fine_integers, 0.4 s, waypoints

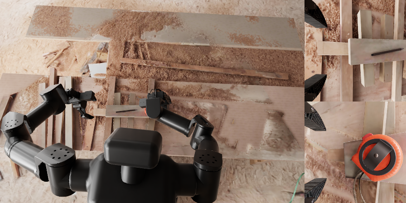R 419 -159 103, -1 -37 -93, 100 1 -1, 104. L 413 310 106, 0 -42 -91, -100 -1 1, 103. Camera -37 -47 1353, 39 0 -92, 5 -100 2
41882,-15888,10344,20066,20263,-3962,10401,41270,31027,10598,19941,-19631,4326,10315

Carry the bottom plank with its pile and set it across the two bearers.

42126,-15906,12063,19903,20298,-3934,10480,41719,30966,12567,19964,-19656,4501,10519
